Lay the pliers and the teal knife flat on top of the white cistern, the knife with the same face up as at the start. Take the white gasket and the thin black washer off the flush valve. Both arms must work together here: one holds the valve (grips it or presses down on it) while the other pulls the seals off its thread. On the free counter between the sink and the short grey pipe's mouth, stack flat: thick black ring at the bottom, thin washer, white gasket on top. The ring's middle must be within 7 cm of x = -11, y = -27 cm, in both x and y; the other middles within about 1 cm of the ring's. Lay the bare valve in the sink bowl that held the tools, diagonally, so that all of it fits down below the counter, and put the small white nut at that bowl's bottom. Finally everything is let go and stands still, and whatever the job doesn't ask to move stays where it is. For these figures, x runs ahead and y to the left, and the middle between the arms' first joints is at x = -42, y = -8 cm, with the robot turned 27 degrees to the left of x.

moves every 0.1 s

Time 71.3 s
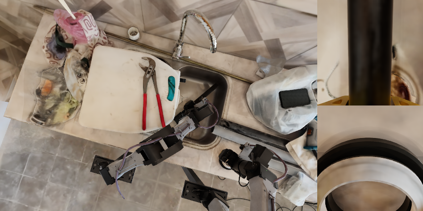C582 R587708209498600500579501438076 L550742282515586549565528430027

L489516498492499505490
L490515498492498504490
L490514499493498504490
L490511499494498502490
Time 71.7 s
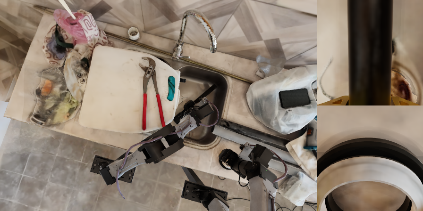C582 R587708209498600500579501438076 L549745282512588545564528429027

L490509499495498501490
L490507499495498501490
L490507499495498501490
L491507499496498501490
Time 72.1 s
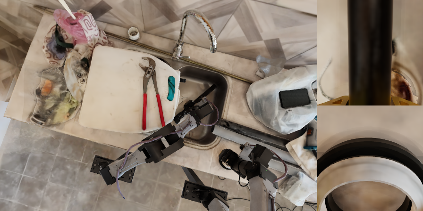C582 R587708209498600500579501438076 L549745282511589544564527429027

L490507498496498501490
L491506498496499501490
L493505498497499501490
L496504497
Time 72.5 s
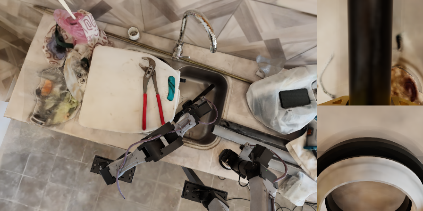C582 R587708209498600500579501438076 L547746283511590542565526429027

L497503497
L498503497
L498502497
L498502498
L498502498
L498502498
L498502498
L498502498
L498502498
L498502498
L498502498
L498502498
L498502499
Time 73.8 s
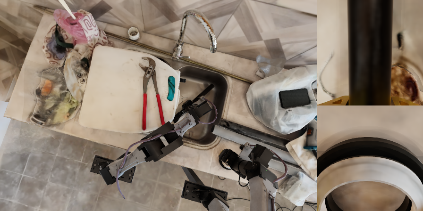C582 R587708208498600499579501438076 L547747283510590542566525429027

L498501499
hold
hold
hold
hold
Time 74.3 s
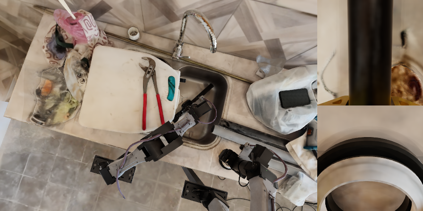C582 R587708208498600499579501438076 L546747283510590542566526429027

R500500501501500500518 L501500499500501500522
R500500501501500500518 L501500499500501500522
R500500500501500500510 L501500499500501500518
L504497502
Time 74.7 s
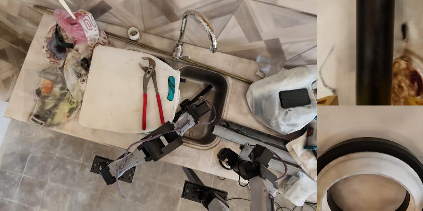C582 R587708208498600499579501438093 L545748282509591541566526429047

L505497502
L504497502
R499495500 L504490500
R499490500 L503482499
R500476501 L503464495
R503463505 L504445492
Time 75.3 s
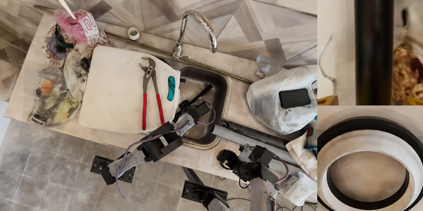C582 R586704206496600496579501438093 L543746280505592538564526428047

R506455510504500497500 L511423493501500494500
R507454511504500497500 L515411494502500491500
R506461508504500497500 L513409493501499491500
R505467508504500497500 L511413490499499492500
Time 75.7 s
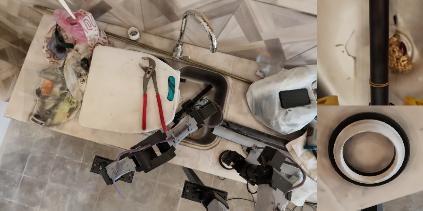C582 R587691207497600497579501438093 L544723276507593537563524426047

R504475506503500498500 L512419490499499491500
R504481506503500498500 L517418494500499489500
R503488505 L518423497502499489500
R503492505 L517430498502498489500
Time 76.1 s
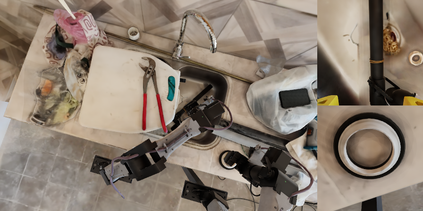C582 R587687208498600498579501438093 L545704272509594533564520425047

R502494504 L514446499502498490500
R502494504 L512458500502498491500
R502494504 L510468501502499493500
R502494504 L509472501503499493500
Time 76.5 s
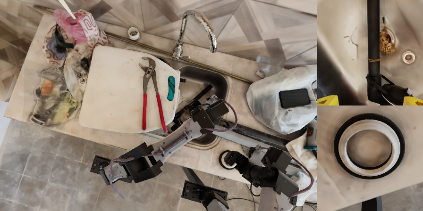C582 R587687208498600499579501438093 L546698272511594532564518426047

R502495504 L509474502503499493500
R501497503 L508475502503499494500
R500498501 L508475503503499494500
L508474503503499493500
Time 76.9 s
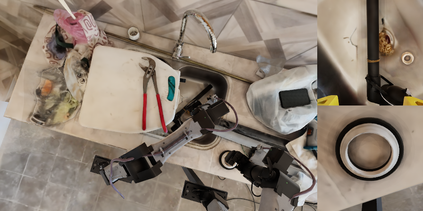C582 R588686209499600500579501438093 L547697272512594533565517426047

L507477502503499494500
L505484501502499496500
L503493501
hold
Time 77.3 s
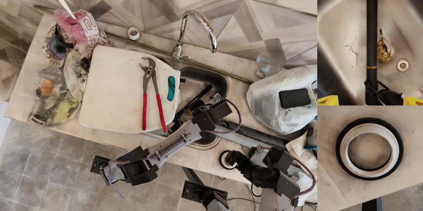C582 R588685209499600500579501438093 L549691272517592535566516427047

L499504500
L498504500
L499503500
L499503500
L499503500
L499503501
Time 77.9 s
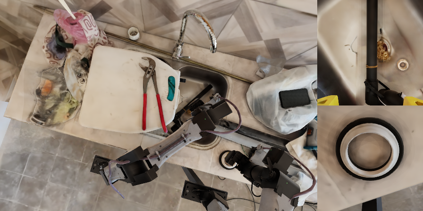C582 R588685209499600500579501438093 L549691272517592535566516427047

L499503501
L499503501
L499503501
L499503501
L499503501
L499503501
L499502500
L499503500
L500502500
L499502500
L499502500
L499502500
L500502500
L500502500
L500502500
L500502500
L500502500
L500502500
hold
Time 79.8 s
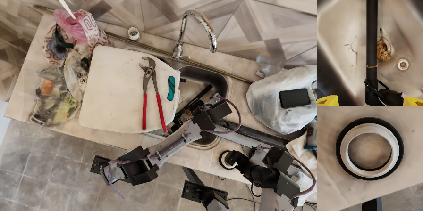C582 R588685209499600500579501438093 L548692272516592535566516427047

done
